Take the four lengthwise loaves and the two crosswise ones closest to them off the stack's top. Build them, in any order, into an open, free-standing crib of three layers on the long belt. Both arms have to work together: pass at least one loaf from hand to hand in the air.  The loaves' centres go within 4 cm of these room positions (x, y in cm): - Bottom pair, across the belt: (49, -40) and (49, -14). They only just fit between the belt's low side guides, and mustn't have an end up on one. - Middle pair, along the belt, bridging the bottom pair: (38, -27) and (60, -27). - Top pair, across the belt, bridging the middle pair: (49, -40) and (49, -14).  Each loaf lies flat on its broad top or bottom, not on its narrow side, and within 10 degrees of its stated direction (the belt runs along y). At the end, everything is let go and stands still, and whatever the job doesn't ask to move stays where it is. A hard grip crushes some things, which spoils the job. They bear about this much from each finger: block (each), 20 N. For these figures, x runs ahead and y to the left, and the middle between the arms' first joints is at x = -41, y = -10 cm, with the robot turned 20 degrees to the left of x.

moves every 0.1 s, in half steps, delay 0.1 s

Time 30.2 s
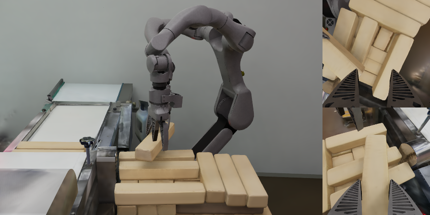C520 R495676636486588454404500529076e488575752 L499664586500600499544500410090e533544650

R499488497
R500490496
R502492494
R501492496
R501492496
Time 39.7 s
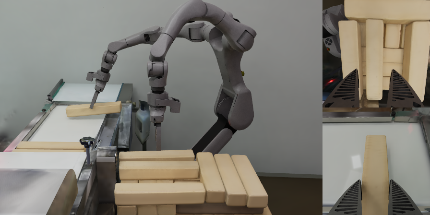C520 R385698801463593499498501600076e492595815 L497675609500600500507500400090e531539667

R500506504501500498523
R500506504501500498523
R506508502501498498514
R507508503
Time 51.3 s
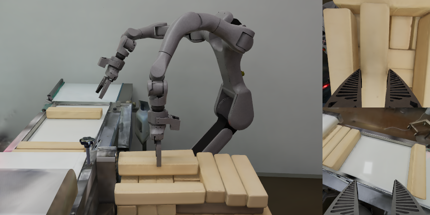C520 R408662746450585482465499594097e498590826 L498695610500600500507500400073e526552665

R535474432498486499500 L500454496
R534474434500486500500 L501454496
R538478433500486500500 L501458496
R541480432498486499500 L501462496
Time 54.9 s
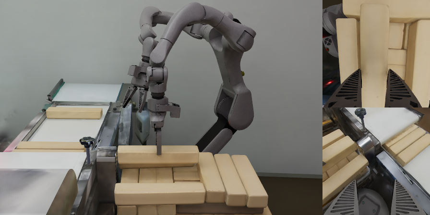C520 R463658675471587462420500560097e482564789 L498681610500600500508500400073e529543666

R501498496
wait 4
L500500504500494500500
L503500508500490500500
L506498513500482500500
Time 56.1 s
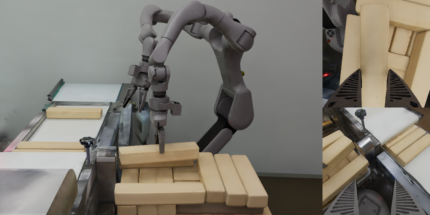C520 R463657674471587461420500561097e482561788 L499681613499600500528500404073e529541668

L511498521500470500500
L509498523501470498500
Re503478497 L507498522501470498500
Re504476495 L501500520500470500500
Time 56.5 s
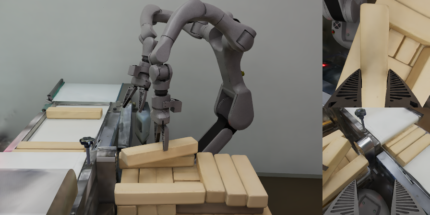C520 R463658675471588461421500561097e482561788 L500680618500600500548500412073e530540670

R500492496 L499500519498468499500e503492503
L496500522498468499500e504492501
L493500525502470501500
L491502522501470498500
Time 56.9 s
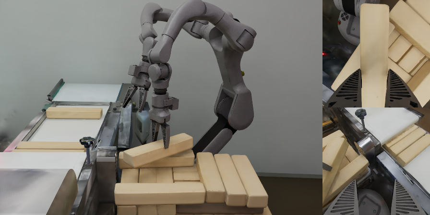C520 R463657674471587461420500561097e483558788 L499680622499600500567500426073e530539672

L491504522501470498500
L491506522500470500500
Re503484497 L494504521498470499500e505492504
Re503484497 L493504519498470499500e506488500
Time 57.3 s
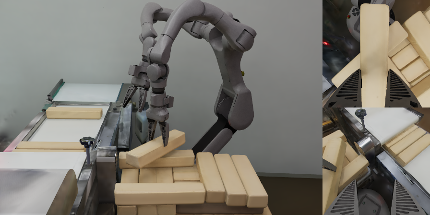C520 R463658675471588461421500561097e483558787 L497681628500600500582500442073e530539674

R497496497 L485500516499468502500
L488502515500470500500
L491504518498472499500
L492514514498478499500
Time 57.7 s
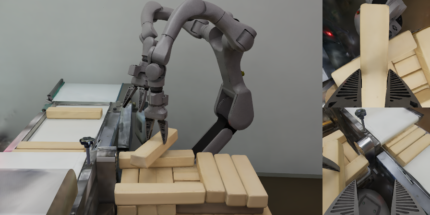C520 R463657674471587461421500561097e483556787 L495681632500600500592500462073e531538675

L496522509498484499500
L499528502498492499500e495508490
L503528499e496510488
L503518493
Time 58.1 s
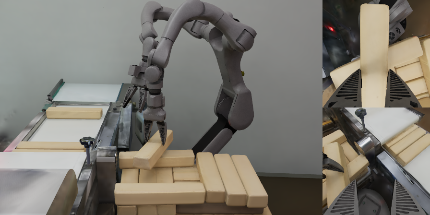C520 R463658674471587461420500561098e483556787 L494685634500600500595500470073e530539676

Re503488499 L500510496
Re503488499 L500506496500498500524
R501496498 L500506496500498500524
L501504496500498500515
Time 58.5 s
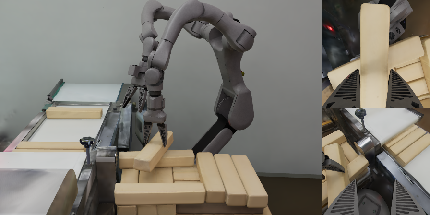C520 R463658674471587461420500561098e484555787 L494687634500600500596500470088e530540675

L501502496
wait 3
R503502499
R506502496500498500500
R526506478500490500500 L500480500
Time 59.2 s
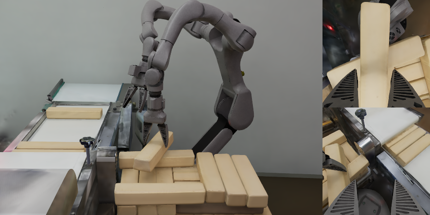C520 R463657674471587461420500561098e484555786 L494687634500600500596500471096e530540674

R545510460500486500500 L500460500
R539508466500488500500 L497464501
R538510463500488500500 L500456496499504502500
R543510454499486502500 L502442490500508500500
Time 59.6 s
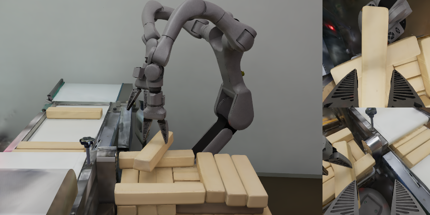C520 R470659668474587459416500555098e483555781 L494681633500600499596500471096e531537674

R553512450500484500500 L503442469502518501495
R554512448500484500500 L501452453501526503495
R553512450500484500500e500526455 L501468447502530501495
R555514450500484500500e500528455 L502478443502532501500
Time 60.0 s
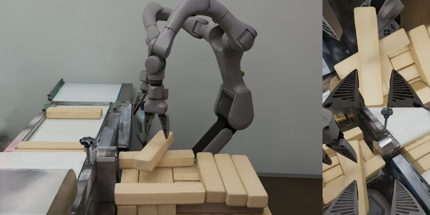C520 R480661659478587456411500546098e484556773 L495672625500600499591499458091e534533670

R553518456502484501500 L506486440502530501500
R554514454502484501500 L506490440502530501500
R554512454500484500500 L506490440504532501500e496524460
R551512455500484500500 L508490441504532501500e495526464
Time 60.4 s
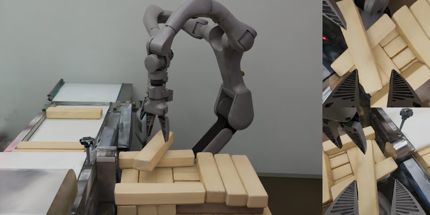C520 R490663649482587455407500537098e485560764 L496668611500600498578499438090e534534661

R539510466500488500500 L509490443503532499500
R529506475500492500500e505522476 L507490443503530499500
R516502487e501518487 L502494467502516501500
R505504498 L504496472502512501500e495516490
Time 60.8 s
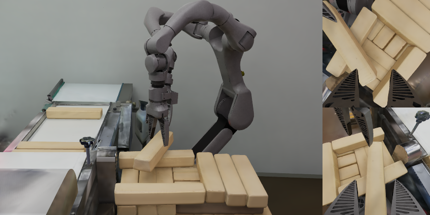C520 R497665643486587453405501530098e486562759 L498666599500600499563500422090e534538653

L506494468500518500500e492520493
L506496468501518498500
L500496477500514500500
L502498484502510501500
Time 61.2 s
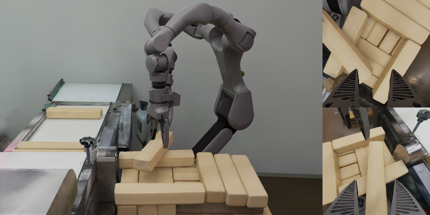C520 R497665643486587453404501530098e486563758 L499665592500600499554499416090e534541651

L499496485502510501500e493516502
L499496485500508500500e490518505
L500500489498508499500
L500498489500506500500
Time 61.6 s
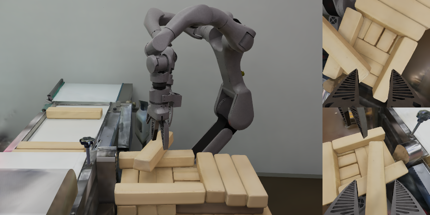C520 R497665643486587453404500530098e486563758 L499664589500600500549500413090e533543650

L500498489500506500500
L500498494
L500498496500504500500
L500498494e494512504
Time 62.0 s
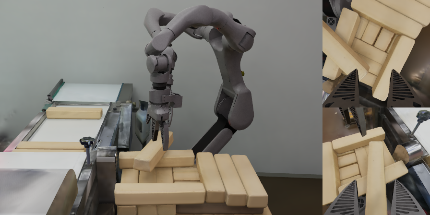C520 R497665643486587453404500529098e486563758 L500664587500600500546500411090e533544649

Le493512506
L497502503
L497500503
hold
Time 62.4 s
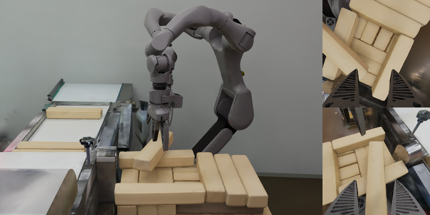C520 R497665643486587453404500529098e486564758 L500664586500600500545500411090e533545650

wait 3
R498510495
R495518490
R494542481
R493562474
R497558475
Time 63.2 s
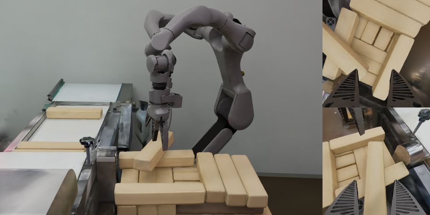C520 R495670640485587453404500529098e487567755 L499664586499600500545500411090e533545650

R497558473
R492564469
R497554475e511556476
R502538484e509544486
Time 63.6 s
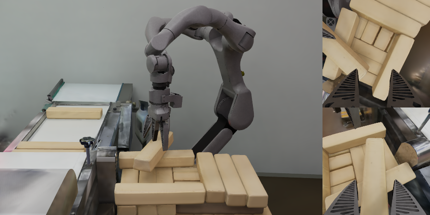C520 R493681634485587453404500529098e489575750 L499664586499600500545500411090e533545650

R503532493
R500522494
R500520496
R501512498502500501495
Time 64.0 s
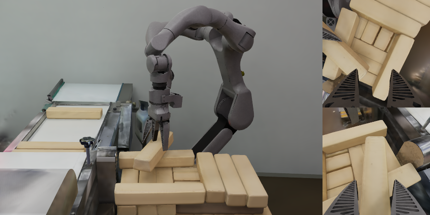C520 R493685631485587453405500530098e490581748 L499664586499600500545500411090e533545650

R503508503502500501495
R500506504501500498492
R500506504501500498492
R500504504500500500492
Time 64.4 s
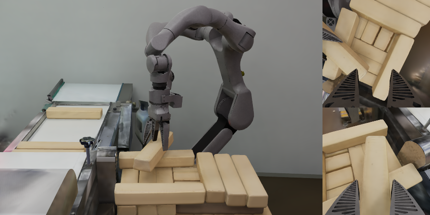C520 R493686631485587453404500529090e491581747 L499664586500600500545500411090e533545650

R500504504500500500492
R497502501500502500492
R496500500500502500492
R497500501500500500492
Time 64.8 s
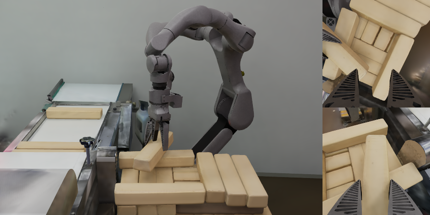C520 R493687631486587453404500530077e490581747 L499664586500600500545500411090e533545650

R500500500500500500495
R500500500500500500492
R500500500500500500495
R500500500500500500495
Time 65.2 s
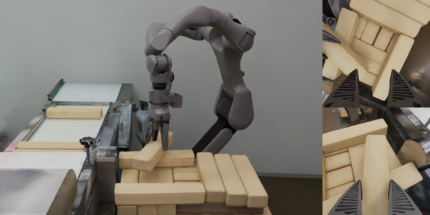C520 R493687631486587453404500530075e490581747 L499664586500600500545500411090e533545650

R500498500500500500506
R500496500
R499486502
R499476502
R502466505
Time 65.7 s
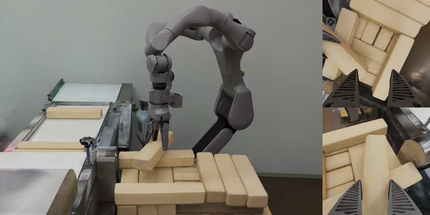C520 R493686632486588454405500530075e490581748 L499664586500600500545500411090e533545650

R505458508
R504456512
R504454512
R505460510e492490516
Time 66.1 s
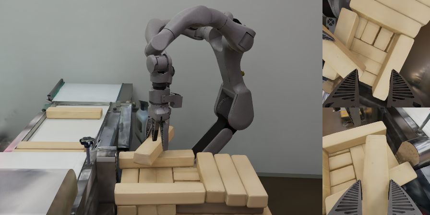C520 R494680635486588454405500530075e489577750 L499664586500600500545500411090e533545650

R503466508e492496514
R502482505
R503492499
R502492494
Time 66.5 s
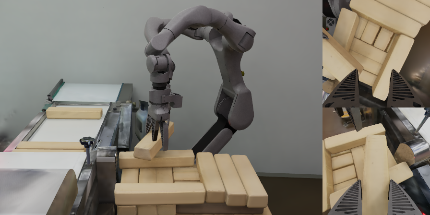C520 R494676637485588454405500530075e487575753 L499664586500600500545500411090e533545650

R502492494
R504492495
R504492495
R501496496
R501496498
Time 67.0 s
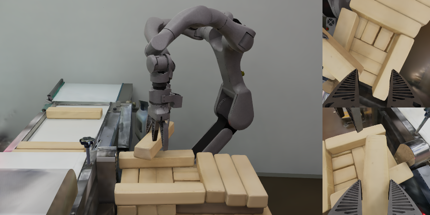C520 R494675636486587454405500530075e487575753 L499664586500600500545500411090e533545650

hold
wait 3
R495496507
R489494511
R479486522500502500500
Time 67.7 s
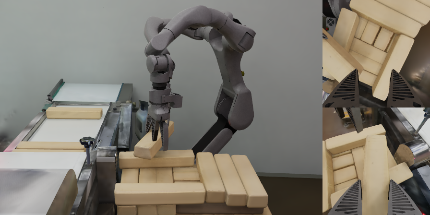C520 R494674637486587454404500530075e487575753 L499664586500600500545500411090e533545650

R472482528
R462474539500504500500
R454470547500506500500
R463478535
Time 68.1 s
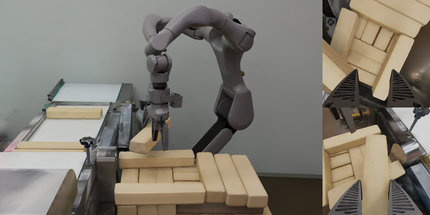C520 R488670643485587454405500531075e485572760 L499664586500600500545500411090e533545650

R463480535500504500500e489498541
R458478544500504500500e488498549
R463484535
R460484536500506500500
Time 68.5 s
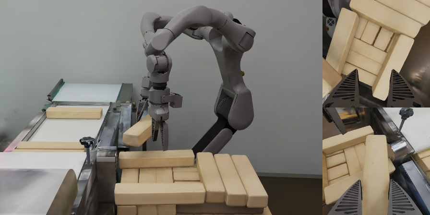C520 R481666651484588454406500534075e483570768 L499664586500600500545500411090e533545650

R454480542500508500500
R461486534
R460492536500506500500
R453490544500508500500
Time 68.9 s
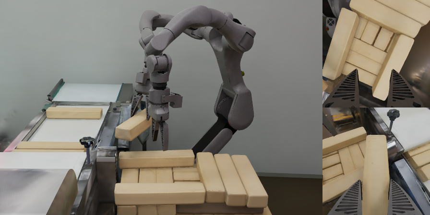C520 R474662657482587455407500538075e482568775 L499664586500600500545500411090e533545650

R459492536500508500500
R457494535500508500500e499508532
R449496545500510500500
R459498536500508500500
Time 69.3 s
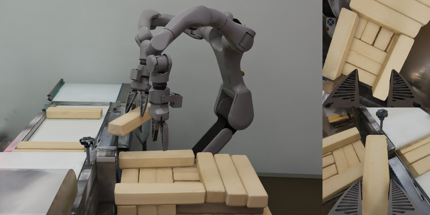C520 R465660664479587456410500543075e481567781 L499664586500600500545500411090e533545650

R457500535502508501500
R446500541502512501500
R455500534500510500500
R455502534500510500500 L498506521500506500509
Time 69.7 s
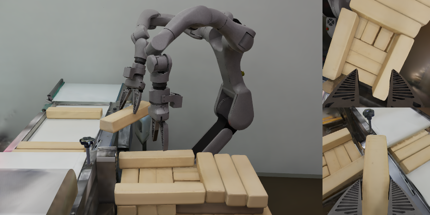C520 R457659671476587457413500549075e481568787 L499664586500600500545500411090e533545650

R444504541500514500500 L495510541500510500509
R453504533502510501500e501516520 L492506533500508500506e493490529
R459504529502510501500e501518515 L491506541499510502500e491490540
R457510533500512500500 L489514562499514502500
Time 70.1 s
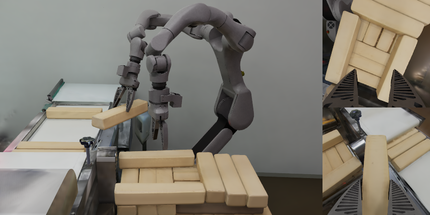C520 R448658677473587459416500555075e482569791 L499665593500600500540500408097e532542655

R454510536500512500500 L489512569500514500500
R450508535500512500500 L488510566500514500500
R450512536500514500500 L487512568499514502500
R454512536500512500500 L488512566499514502500
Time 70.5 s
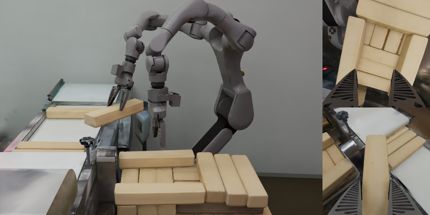C520 R439659683470587461421500561075e482571794 L498669606501600500531500405097e531539664

R454512536500512500500 L490512567499514502500
R452512537500514500500 L489512569499514502500
R454512536503514499500 L488512564499514502500
R453514538503514499500e502520507 L488512564500514500500
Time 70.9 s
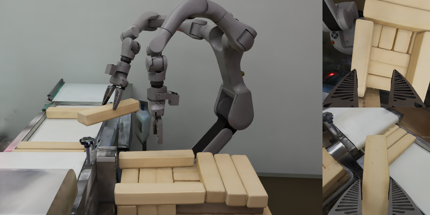C520 R430660690467587464427500568075e483572797 L496672620500600500521500402097e532535673

R455516540500514500500e503524510 L489514569500514500500
R459520540500514500500 L490512560499512502500
R453518544500518500500 L493508540499510502500
R447520550501520498500 L494504528499506502500
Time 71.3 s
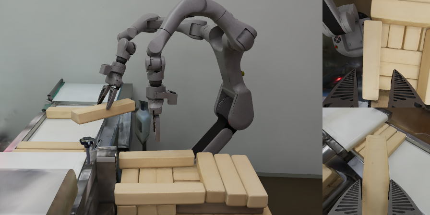C520 R422662696464587467433500575075e483575798 L495675633500600500513500401097e533534680

R462518539501516498500 L494502515
R464520540503516499500 L495500507
R458526548501520498500 L495500502
R465522540500516500500 L495500502e502492488
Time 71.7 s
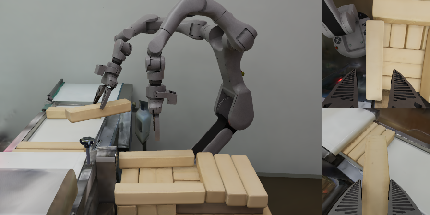C520 R413664704461588472443501582075e483576799 L495675636500600500511500401097e533534682

R467524541500518500500 L497500503e503492486
R461528552503522499500
R468526544503518499500
R471526542501518498500e502524505
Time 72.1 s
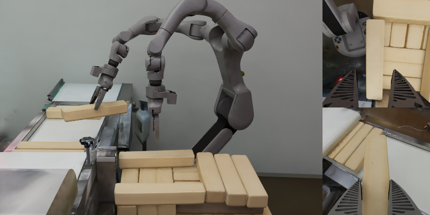C520 R406668713458588478454500589075e484578801 L494675636499600500511500401097e534533681

R467534552501522498500
R475530544501518498500
R477530543501520498500
R471536553501524498500
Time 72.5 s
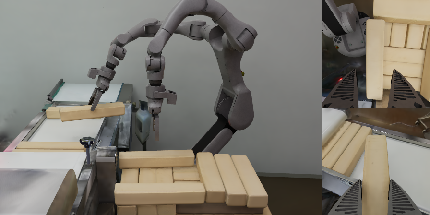C520 R400672720456588483465501594075e484582801 L494675636499600500511500401097e534533681

R477530545501518498500
R478532547501520498500
R470536555503526499500
R478532545503518499500
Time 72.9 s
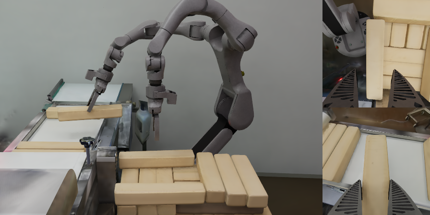C520 R395677729455589490480501598075e484585801 L494675636499600500511500401097e534533681

R481536540501516498500
R475544548501522496500
R481538540501518496500e497504486
R487540527502510494500e495504479
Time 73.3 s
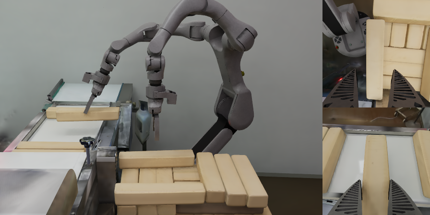C520 R390684738456589497493500600075e484588799 L494675636499600500511500401097e534533681

R479534516500508496500
R485544511501506492500
R498554506502502490500
R500550500501500492500
